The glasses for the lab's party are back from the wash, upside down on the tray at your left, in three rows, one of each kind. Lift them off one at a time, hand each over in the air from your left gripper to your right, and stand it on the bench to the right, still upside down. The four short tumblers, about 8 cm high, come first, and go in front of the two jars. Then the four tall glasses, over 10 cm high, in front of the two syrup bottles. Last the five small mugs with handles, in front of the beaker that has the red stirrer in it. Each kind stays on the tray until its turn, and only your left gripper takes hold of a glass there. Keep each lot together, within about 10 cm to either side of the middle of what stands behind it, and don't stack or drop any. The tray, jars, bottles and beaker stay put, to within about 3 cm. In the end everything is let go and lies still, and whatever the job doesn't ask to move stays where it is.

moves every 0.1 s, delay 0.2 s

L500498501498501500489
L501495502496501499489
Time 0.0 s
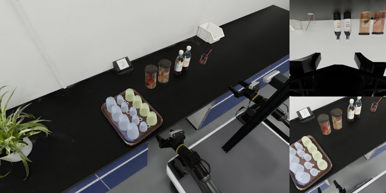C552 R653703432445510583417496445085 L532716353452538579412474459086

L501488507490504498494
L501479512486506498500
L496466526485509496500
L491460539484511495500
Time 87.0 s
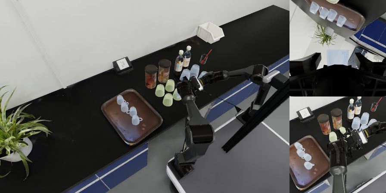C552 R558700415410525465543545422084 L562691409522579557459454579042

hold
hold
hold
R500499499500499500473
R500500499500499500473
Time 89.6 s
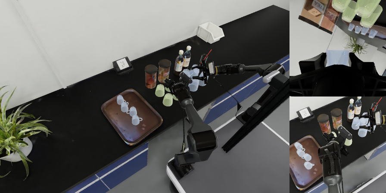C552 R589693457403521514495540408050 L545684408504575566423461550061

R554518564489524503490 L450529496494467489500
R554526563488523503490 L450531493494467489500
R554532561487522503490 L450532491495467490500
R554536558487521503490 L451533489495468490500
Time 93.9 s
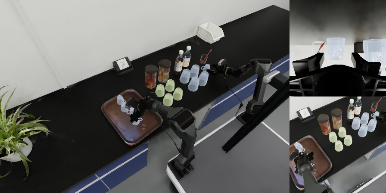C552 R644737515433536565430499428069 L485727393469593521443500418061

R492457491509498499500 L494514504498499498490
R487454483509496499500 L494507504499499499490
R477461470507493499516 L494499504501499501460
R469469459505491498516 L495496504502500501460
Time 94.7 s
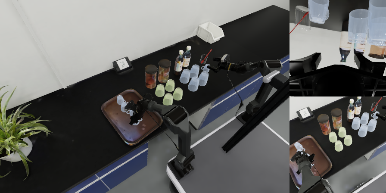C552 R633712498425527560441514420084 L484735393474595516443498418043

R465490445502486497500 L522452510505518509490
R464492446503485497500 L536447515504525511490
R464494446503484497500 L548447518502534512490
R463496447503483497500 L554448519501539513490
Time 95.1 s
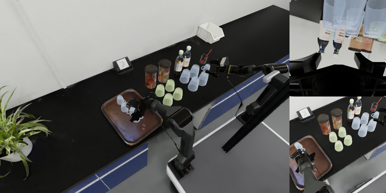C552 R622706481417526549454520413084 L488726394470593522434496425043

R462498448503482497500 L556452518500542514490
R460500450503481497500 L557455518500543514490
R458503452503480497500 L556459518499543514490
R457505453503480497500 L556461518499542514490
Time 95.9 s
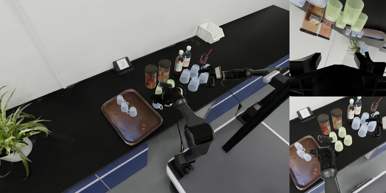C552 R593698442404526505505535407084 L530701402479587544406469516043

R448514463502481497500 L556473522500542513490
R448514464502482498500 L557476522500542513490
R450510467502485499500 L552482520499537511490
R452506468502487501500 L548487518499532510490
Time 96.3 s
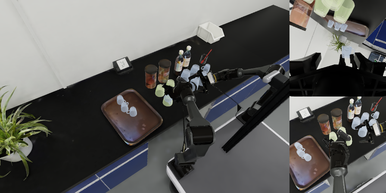C552 R576700427406528480530540413084 L548694406489587549431458559043

R458501475502490502500 L535491514500523506490
R463499481502493502500 L526492511502516504490
R473500489501497502500 L515492509503508501490
R480501495500499501500 L509492508503504499490
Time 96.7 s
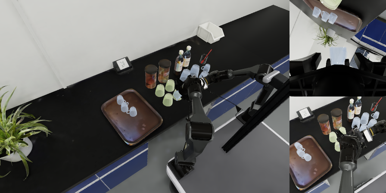C552 R563699416410526465543545422084 L560693408496588547457456579043

R486504502 L506492508503501499490
R489504506498503499500 L505492507503501498490
R491505507498504499500 L505492507503500498490
R492505507498504499500 L504492507504500498490
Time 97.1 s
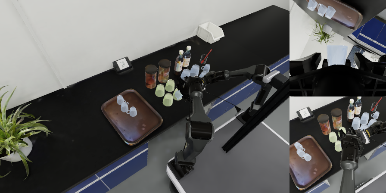C552 R560698413411525462546547424084 L561693408496588547460456580043

R492505507498504499500 L504493506503500498490
R492505508498504499500 L503496504
R493503507498504499500 L502497503
R495501507499503499500 L501498502
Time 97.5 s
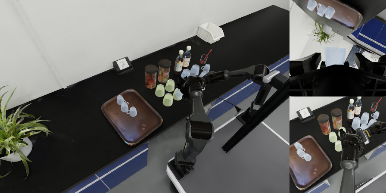C552 R559699413411525462546546424084 L562692409497587548460455580043

R497500504 L501499502
R499500502
hold
hold
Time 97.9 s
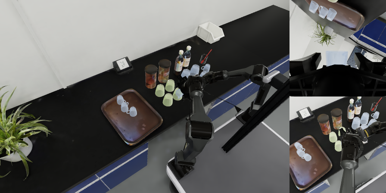C552 R558699414410526464544545423084 L562691409498587549460454579043

hold
R500500500500500500473
R500500500500500500473
R500500500500500500460
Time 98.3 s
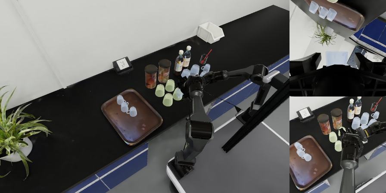C552 R558699414410526464544545422072 L562691409498587549459454579043

R500500500500500500460
R500501499500500500460
R500501499500500500460
R500501499500500500460
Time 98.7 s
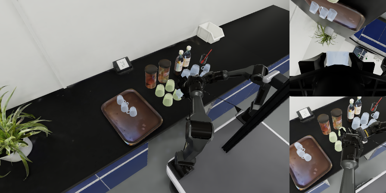C552 R558699415410526464544545422052 L562692409498587549459454579043

hold
L499499500500500501526
R501501500 L499499500500500501526
R504501505500502500490 L500497499501500500521
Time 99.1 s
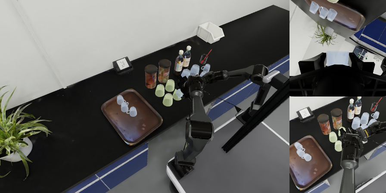C552 R558699415410526464544545422052 L562692409498587549459454579044

R508499508499503500490 L500497496
R520497525498508499490 L498494495502499499500
R530493541498513499490 L495491494503497499500
R544490558496520500490 L487490497504491497500
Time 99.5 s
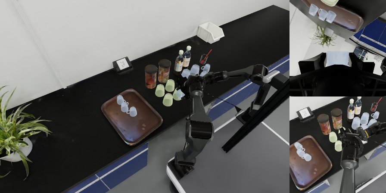C552 R559701415410527466543543421052 L563690410498586551459453578067

R553491568495525499490 L480492499503487495500
R560493573493528500490 L466499507503479492493
R562495574492529500490 L456503513503474490493
R563499573492530500490 L447509519503470488500
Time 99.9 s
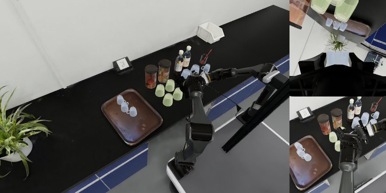C552 R574700433405527486524540411052 L559687411497584554450452572065

R563502572491530501490 L442516523501468487500
R564506572491529501490 L439520523501468486500
R564509571491529501490 L438521523502468486500
R564512571491527502490 L437521520504469487500
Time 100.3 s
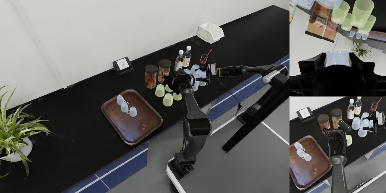C552 R598700460406528521488531406052 L539691420487583554420459544061

R563515570490526503490 L436521519504470487500
R563519570490525503490 L435520516505471488500
R563519570491523503490 L434519514506471489500
R564519570493522504490 L434519511506472490500
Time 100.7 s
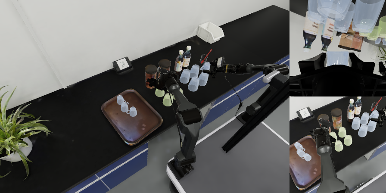C552 R619705482417530547457521412052 L517699429480584550405470512061

R565519569494521505490 L434518509507473491500
R566519567495519505490 L434516506508475491500
R567519565497518504490 L434515505509475492500
R561521561498515504490 L434513502510476493500
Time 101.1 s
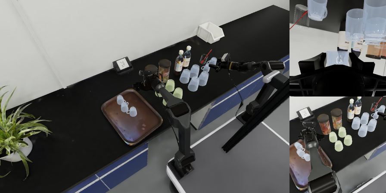C552 R641713505431533565435511425052 L494709434473584547404481480061

R555524558499513504490 L434512500510476494500
R539530553500508503490 L440510498509479495500
R526534549501504502490 L445509496509481496500
R511534538501500501490 L458504495508486498500
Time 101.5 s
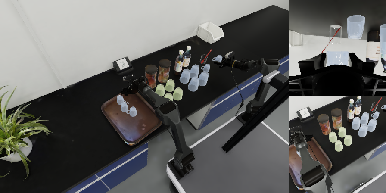C552 R660726524443534574422505438052 L471720436467583544412491453061

R502531529501497501490 L467499495507489499500
R499519518501497501490 L480492497505493500500
R498509510502497501490 L488486499504496500500
R497496505503497500490 L494481500504498501500
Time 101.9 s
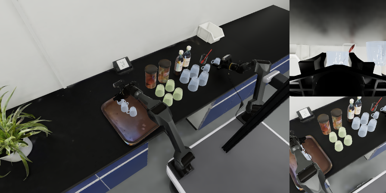C552 R663744534444537574420500439052 L458729434464583542420496440061

R497488503504496500490 L497478499503499502500
R497486502504497500519 L499477498503500502500
R497485501504497500519 L499477498503500502500
R500483497503497500515 L498477498503500502500
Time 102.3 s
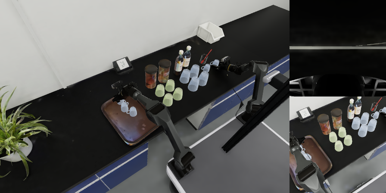C552 R663747536444538574420500440054 L457730435464583542421497439061

R503479493503498500500 L498477498503500502500
R508475487502499500500 L499478498502500502500
R512471482502500500500 L500482498
R513471481502501500500 L501490499
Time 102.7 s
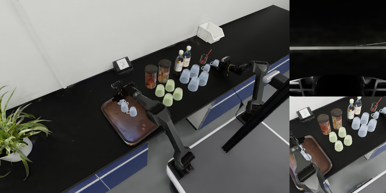C552 R663747535444538574420499440069 L457727435464582543421498438061

R511473482 L500497499
R506477488503499499500
R503481494503498499500
R500484496504497499500
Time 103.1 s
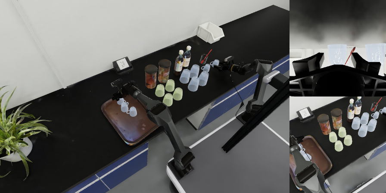C552 R667742529447540575418497443069 L457724434463582544421498438061

R500486497503497499500
R500487497503497499500
R500487497503497499500
R499489497503497500500 L500502500
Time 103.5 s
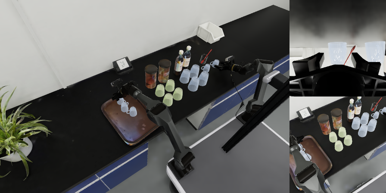C552 R668740529447539575418498443069 L457723434463582544421498438061

R498493497 L500502500
R498497498
R498499499
hold
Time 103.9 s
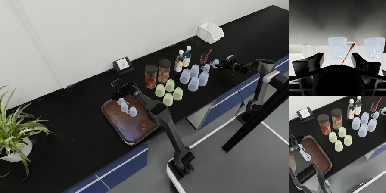C552 R668738528445537575419499441069 L457723434463582544421498438061

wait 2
R500495500501500500500 L498510502
R499489499 L496519504499500499500
R492479494503499499500 L494525506
R484472489504497498500 L493526507499500499500
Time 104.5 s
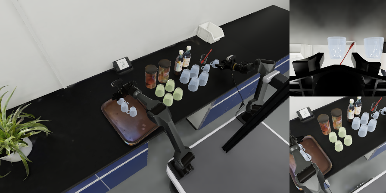C552 R668737528445537575419500441069 L457726435463582544421498438061

R470468478504493497500 L494519505499500500490
R458467470504490497500 L496511504500500500490
R448473459503488497516 L497503503501500500460
R445478453502486497516 L498498502501500501460
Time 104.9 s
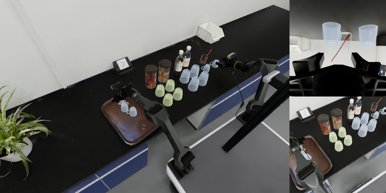C552 R661725522442534574422504437069 L455734436465584542421498438052

R444482449502485497508 L499493501501500501460
R445484447503485496500 L499489501502500501460
R446485446504484496500 L507478503502503503460
R447486445504483496500 L515469505502507504490
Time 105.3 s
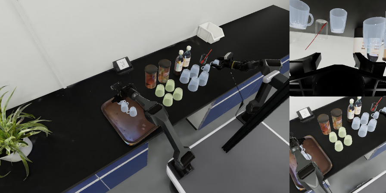C552 R643716506432533565433507426084 L455734436465584542421498438043

R449488444505482496500 L534457509501514506490
R449490444505482497500 L550450514500521507490
R450493443505481497500 L569450517499528508490
R450494443505480497500 L581454517497532508490
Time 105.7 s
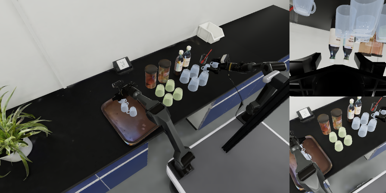C552 R626708488421531552450515415084 L462725437466583545415493448043

R450496443505479497500 L587459510497534509490
R450498444505478497500 L588463505497535509490
R450502444505478497500 L588466498497536509490
R449504444505477497500 L587469494498536510490
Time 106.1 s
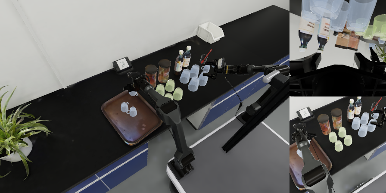C552 R609702468410529533473525407084 L490711440477582553403483485043

R449507444505477498500 L588473487498536510490
R448507445505476498500 L588476482499537509490
R447507447505476499500 L587480475499537509490
R446510448504477498500 L585483471500538509490
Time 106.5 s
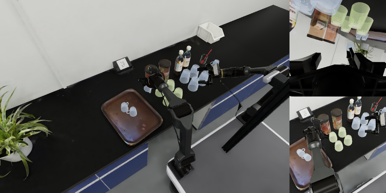C552 R593700448404528509501533405084 L518700435491581558408470527043

R447513449504478498500 L583488465501538509490
R448513451504479499500 L581492461501538509490
R451509456504482500500 L571497461501534508490
R453506460504484502500 L561501464501530506490
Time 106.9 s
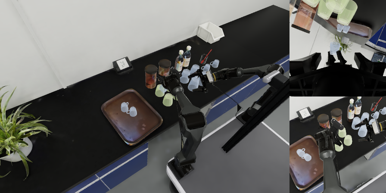C552 R576700429406528483528538412084 L545691421507579561434458562043

R459503469503488502500 L544506474500522503490
R463501476502491503500 L531509483498515501490
R472502486501495502500 L519512493497507498490
R479504492501497501500 L512513498496503497490
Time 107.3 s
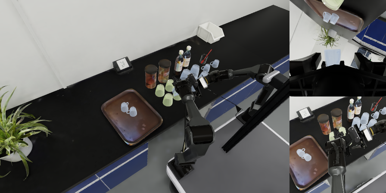C552 R564698418409526468541543420084 L559688410517578561457450575043

R486506499 L508514501496501496490
R490507502 L508514502496500496490
R492507504 L507514502496500496490
R492508504 L507514502496500495490
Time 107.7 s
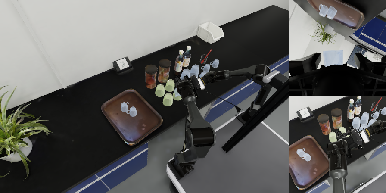C552 R559697414410525463544546423084 L560688408518578560462449577043

R492507504 L506512503496499496490
R492507504 L504510503497500498490
R494506504 L501507502
R495503504 L500503501
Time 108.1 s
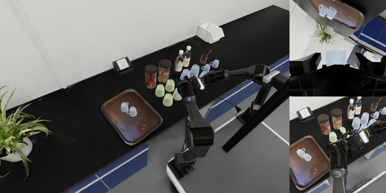C552 R559698414411525463545545423084 L562690408521579558460453578043

R497501504
R498500503
hold
hold
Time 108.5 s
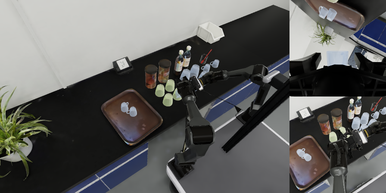C552 R558699415410525464544545422084 L562691409521579557460453579043

hold
hold
R500500500500500500473
R500500500500500500473
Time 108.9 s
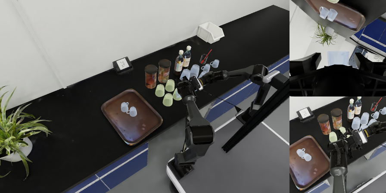C552 R558699415410525465543545422084 L562691409521579557460453579043

R500500499500500500460
R500500499500500500460
R500500500500500500460
R500500500500500500460
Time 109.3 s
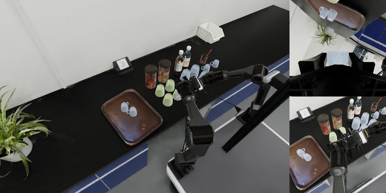C552 R558699415410525465543545422052 L562691409521579558460453579043

R500500500500500500460
hold
L500500500500500500525
L500500500500500499525
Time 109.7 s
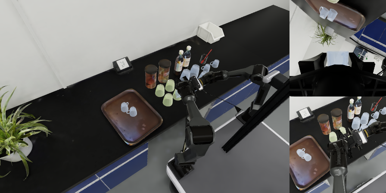C552 R558699415410525465543545422052 L562691409521579558460453579043

R504500503499501500490 L500498499501500500521
R508499506499502500490 L500496497
R519498519498507499490 L497492494502497500500
R530496531496512500490 L494487491503495499500
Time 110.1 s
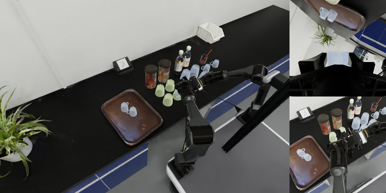C552 R558700415410526465543544422052 L562691409521579558460453579066

R544493546495518501490 L487484488503489497500
R553493555494522501490 L481483486503485496500
R561495559493526502490 L473486486502478494493
R564497559493527503490 L468489486500473492493
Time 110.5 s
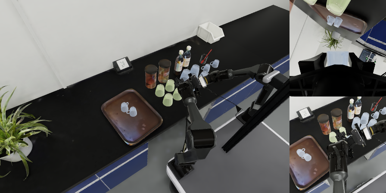C552 R570700428405526481529540413052 L561686406519576562451452573066

R565501558493528504490 L464493488499469490500
R565503558493529504490 L461496490499466489500
R564506556493529505490 L460500490499465488500
R563508555493528505490 L460502491499465488500
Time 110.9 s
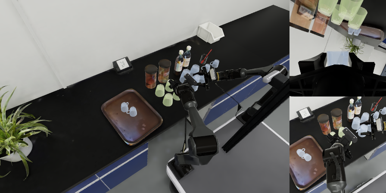C552 R593700447404524513496534406052 L551682404506575566425459553060

R562512555492527505490 L460505493499465488500
R561514555492527506490 L460506494500465489500
R559517555493525506490 L459509495500465490500
R558521555493524506490 L458513497499465490500
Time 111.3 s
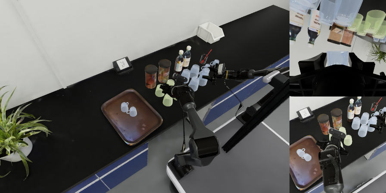C552 R614703467414523545461526412052 L540682403491576565405474518060

R558525555493523506490 L456517499499465490500
R557525554494521506490 L455520500499465491500
R557523555496520505490 L454520502500464492500
R556520555499518505490 L453520503500464493500
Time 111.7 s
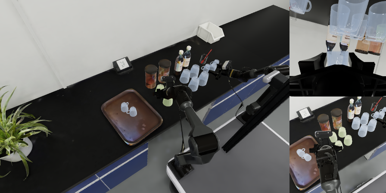C552 R635712485431526568434516427052 L527687403478579557403488479060

R549524551499515505490 L452521504500464494500
R543529547499512504490 L450522504501465495500
R528535538498506504490 L449525504501465497500
R516538531498502503490 L447527504501465498500
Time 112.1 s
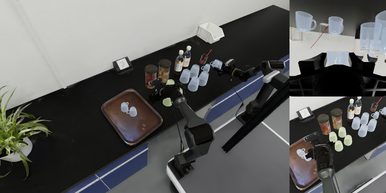C552 R652722501447529579419509442052 L515695405468583546416498445060

R503536521498498503490 L445529505501465499500
R496532514499496503490 L443530504501465500500
R494520507501496502490 L446531502501468502500
R493510503502495502490 L449530500500471503500
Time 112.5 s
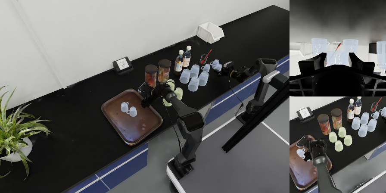C552 R659740510453537580414502448052 L500707409459586531446505416060

R492498501504495502490 L458524498499477504500
R492492501505495502490 L464518496499482505500
R492492499505495502518 L474508494498490505500
R492491498505495501518 L480500494497495506500
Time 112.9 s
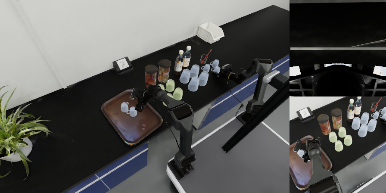C552 R659747512453539579414500449052 L486722411454587517479508402060

R495488494504495501515 L485492493497498506500
R497484490504496501500 L487488493497500507500
R501480483503497501500 L488486492496501507500
R504477476503498501500 L488486492496501507500
